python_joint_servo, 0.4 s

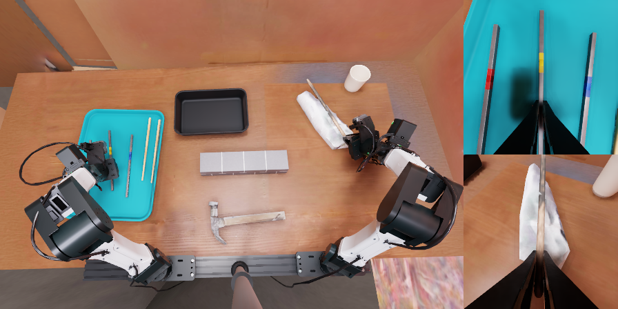R joints -29 107 57 -11 -35 -44, 397 -368 59, 62 29 -73, 41 -91 -2, 11. L joints 38 108 52 -9 13 25, 333 463 19, 47 8 -88, 18 -98 1, 6. Camera 30 30 913, 35 0 -94, -3 -100 -1
right.servo_j([-0.504, 1.868, 0.990, -0.189, -0.604, -0.765])
right.gripper.move(0.011)
left.servo_j([0.669, 1.878, 0.915, -0.158, 0.229, 0.428])
left.gripper.move(0.006)

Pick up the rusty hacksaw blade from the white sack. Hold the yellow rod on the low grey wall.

right.servo_j([-0.504, 1.784, 0.976, -0.189, -0.602, -0.765])
right.gripper.move(0.000)
left.servo_j([0.670, 1.816, 0.942, -0.159, 0.233, 0.426])
left.gripper.move(0.000)
